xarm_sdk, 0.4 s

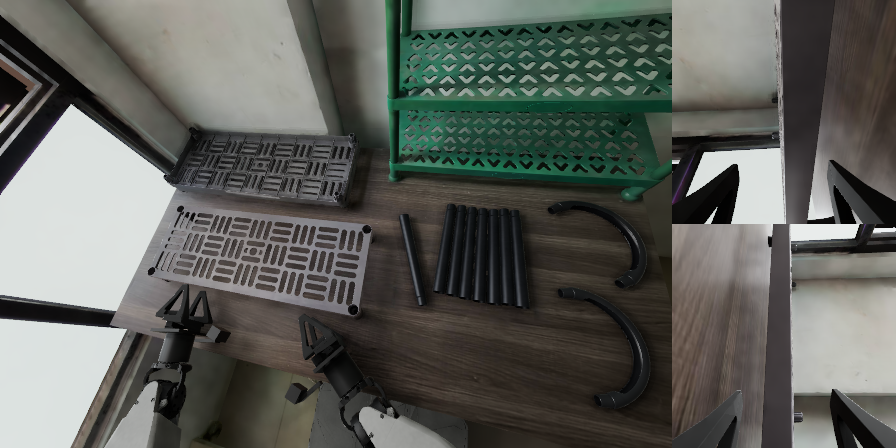R 342 176 58, 64 77 -4, 6 0 100, 57. L 350 464 63, 98 18 -7, -7 1 -100, 57. Camera 333 -2 623, 37 27 -89, 21 -96 -20
right.set_servo_cartesian([342.4, 175.5, 58.3, 92.4, -2.7, 140.2])
right.set_gripper_position(537)
left.set_servo_cartesian([350.3, 464.4, 63.1, -93.8, 1.2, -79.8])
left.set_gripper_position(541)

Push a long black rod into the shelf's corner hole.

right.set_servo_cartesian([351.0, 138.9, 117.1, 93.8, -8.5, 137.4])
right.set_gripper_position(548)
left.set_servo_cartesian([348.5, 452.3, 123.5, -95.2, -0.6, -80.5])
left.set_gripper_position(545)
